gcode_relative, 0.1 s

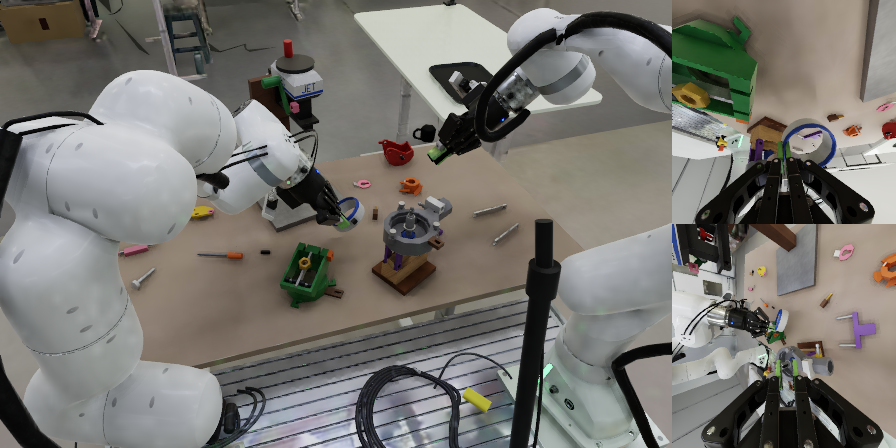R 387 -222 252, 3 74 -68, 19 -67 -72, 18. L 384 -13 116, -14 -57 -81, 96 -27 3, 6. Camera -397 231 834, 72 -21 -66, -28 -96 0

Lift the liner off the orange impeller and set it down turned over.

T1 G91 G1 X0.0 Y0.0 Z0.0 A0.0 B0.0 C0.0 S18.9
T2 G91 G1 X2.6 Y-2.4 Z-6.3 A3.3 B-1.2 C-0.9 S0.0
